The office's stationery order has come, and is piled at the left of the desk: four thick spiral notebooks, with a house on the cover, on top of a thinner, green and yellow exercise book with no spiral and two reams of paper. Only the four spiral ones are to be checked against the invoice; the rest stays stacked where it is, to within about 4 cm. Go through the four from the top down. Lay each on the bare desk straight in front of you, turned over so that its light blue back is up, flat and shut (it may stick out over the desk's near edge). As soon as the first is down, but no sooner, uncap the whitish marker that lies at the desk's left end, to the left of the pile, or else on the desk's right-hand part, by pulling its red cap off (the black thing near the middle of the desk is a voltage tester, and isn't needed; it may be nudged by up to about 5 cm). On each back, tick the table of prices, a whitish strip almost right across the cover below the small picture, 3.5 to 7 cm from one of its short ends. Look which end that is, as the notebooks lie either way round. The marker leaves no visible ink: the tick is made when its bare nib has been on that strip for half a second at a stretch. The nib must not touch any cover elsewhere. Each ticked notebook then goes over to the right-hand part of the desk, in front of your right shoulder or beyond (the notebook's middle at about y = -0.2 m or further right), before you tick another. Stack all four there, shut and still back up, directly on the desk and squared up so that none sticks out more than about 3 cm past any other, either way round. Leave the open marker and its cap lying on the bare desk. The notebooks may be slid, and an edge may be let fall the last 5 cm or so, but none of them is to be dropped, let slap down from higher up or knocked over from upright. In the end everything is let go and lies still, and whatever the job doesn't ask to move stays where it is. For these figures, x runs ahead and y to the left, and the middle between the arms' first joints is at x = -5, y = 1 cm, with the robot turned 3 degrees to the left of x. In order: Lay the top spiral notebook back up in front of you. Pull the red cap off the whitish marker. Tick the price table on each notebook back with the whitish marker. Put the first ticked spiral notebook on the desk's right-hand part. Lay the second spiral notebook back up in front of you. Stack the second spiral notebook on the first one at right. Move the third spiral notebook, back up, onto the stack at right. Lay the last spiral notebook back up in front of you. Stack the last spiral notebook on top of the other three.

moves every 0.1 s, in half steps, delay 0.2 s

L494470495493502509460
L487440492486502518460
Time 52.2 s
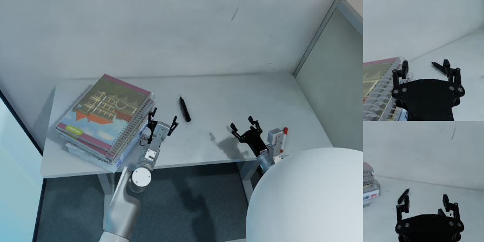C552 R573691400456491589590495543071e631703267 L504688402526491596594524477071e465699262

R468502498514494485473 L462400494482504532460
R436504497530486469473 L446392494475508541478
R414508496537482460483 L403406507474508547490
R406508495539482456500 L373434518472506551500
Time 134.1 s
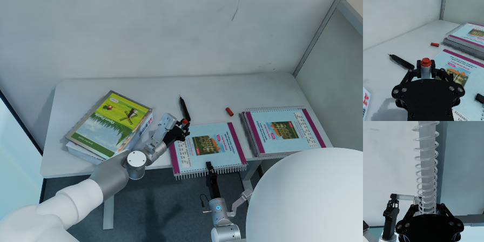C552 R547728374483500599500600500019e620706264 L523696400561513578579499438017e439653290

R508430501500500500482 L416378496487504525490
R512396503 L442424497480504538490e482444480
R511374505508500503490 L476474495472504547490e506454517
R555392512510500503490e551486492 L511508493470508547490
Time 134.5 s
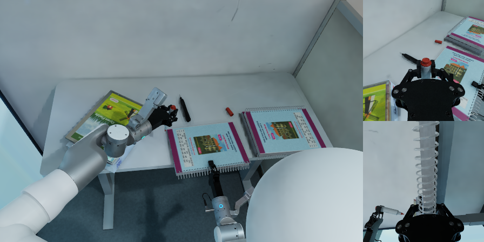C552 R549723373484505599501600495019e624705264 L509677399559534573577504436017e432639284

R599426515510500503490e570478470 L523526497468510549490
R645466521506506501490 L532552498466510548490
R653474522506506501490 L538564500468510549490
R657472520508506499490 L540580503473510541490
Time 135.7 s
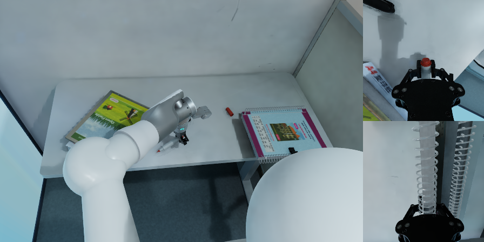C552 R626709383491503600500600497019e662681248 L520722397506597525558518420017e474633318

R517522506 L507526505
R506512505502502500538 L508514503500502498520
R504502502500500500538e486512496 L506504499500502498519
R502500502500500500531e489510495 L506496503502502498516
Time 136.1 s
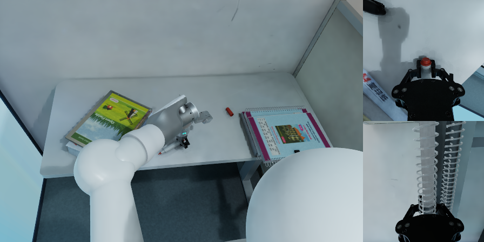C552 R632714383491501600500600499022e659684246 L521729397504597525557518420019e478637319

R502500500502502502512 L510500497498502498505e504492500
L513500495e506492501
L513500495
L513500495
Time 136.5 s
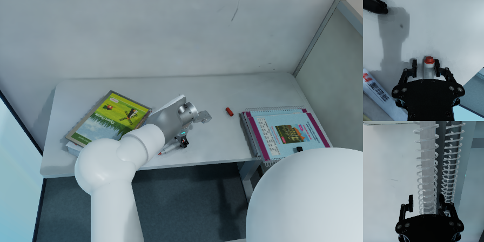C552 R632714384491500600500600500055e658685246 L520728398503597526558519421034e478636319

L513500495
R500498496480498498500 L513500495
R503498490460496495500 L513500495
R506486483447492492500 L513500495
R507486477435492490500e536456502 L513500495
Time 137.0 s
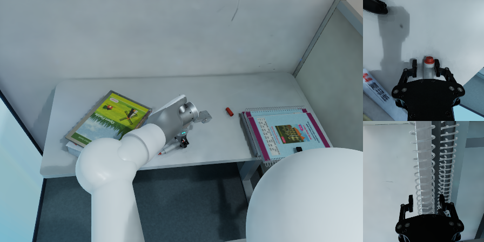C552 R633715383491511599500599489055e660683246 L520728398503597526557519420034e479636319

R504478480445492490500e513486512 L513500495
R506478485454496495500 L513500495
R502478498480498498500 L513500495
R501484506e499504506 L513500495
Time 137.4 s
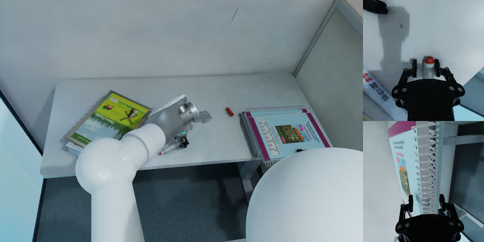C552 R634715378488554583507584447055e667674247 L520728398503597526557519420034e479636319

Re494508497 L513500495
L513500495
L513500495
L513500495
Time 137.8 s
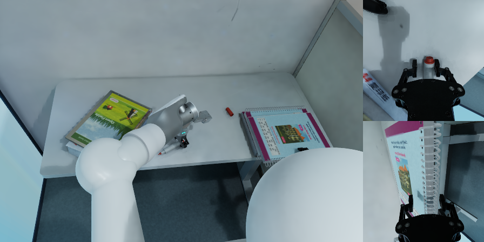C552 R634713378488558581508582443055e668674250 L520728398503597526557519420034e479636319

L513500495
L513500495
L513500495
L513500495
L513500495
L513500495
L513500495
R499494508 L510472487
R498488516 L508442479
R497476524e481532522 L494414481513496489510
R496460534e474542529 L485406476522490484509
R494460552 L476412463527486479506
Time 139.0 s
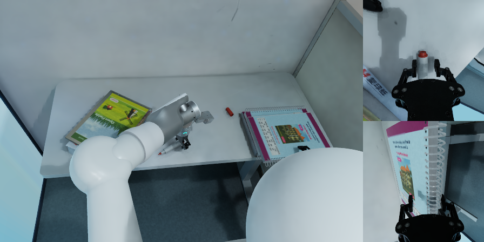C552 R634712380488559580508581442056e668675252 L521723394504597525557519420037e474633317

R495474562 L478416463533486476500e381492428
R497488562e469538559 L475422457531484473500e393490419
R497488564e457546557 L469418458533484478500
R492488513 L471418458533484476500
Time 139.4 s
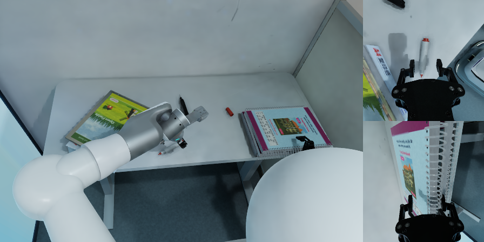C552 R633708389488559580509581442057e664680260 L516707387513588545568525431044e451632305

R498488464 L473422457533482476500
R495474443e482516450 L472426461531484477500
R488454444e475522459 L476432463527486479500
R487446456 L484458480516490488500
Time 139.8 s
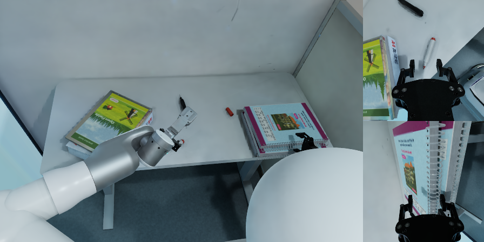C552 R632705389488558581508581443057e660685261 L510692378519573566580527447044e435633288

R488448466 L497482494507498495500
R492472483e493508495 L502488502
R499492494e490510499 L502490502
L502490502
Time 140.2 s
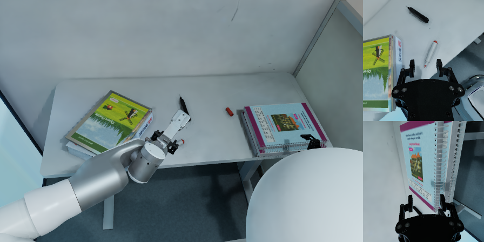C552 R630696381488558581508582443057e657687256 L507686374520565573584526453044e430634280

L502488502
L500490504
L502494502
L500496502
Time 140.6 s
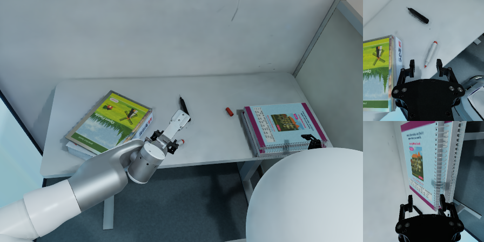C552 R630695380488557581508582443057e656688256 L508685374521565573584526453044e430634279

hold
hold
hold
hold
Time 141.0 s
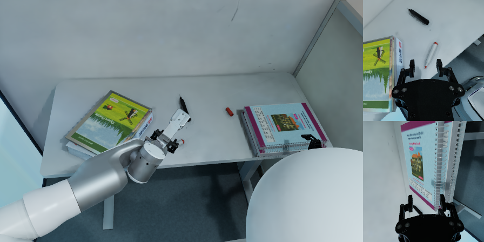C552 R630695380488557581508582443057e656688256 L508685374521564574584526453044e430634279

hold
hold
hold
hold
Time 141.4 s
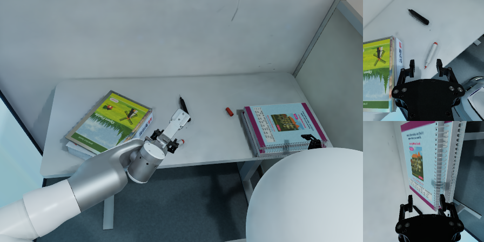C552 R630695380488557581508582443057e656688256 L508685374521564574584526453044e430634279

hold
hold
hold
hold
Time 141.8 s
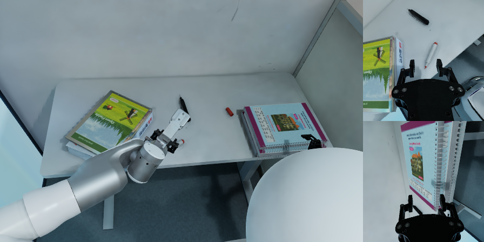C552 R630695380488557581508582443057e656688256 L508685374521564574584526453044e430634279

hold
hold
hold
hold
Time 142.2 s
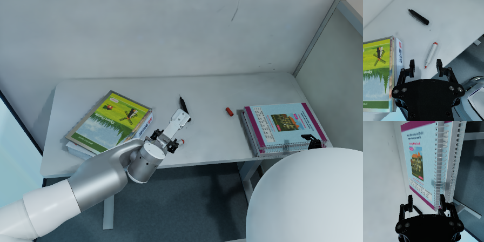C552 R630695380488557581508582443057e656688256 L508685374521564574584526453044e430634279

done
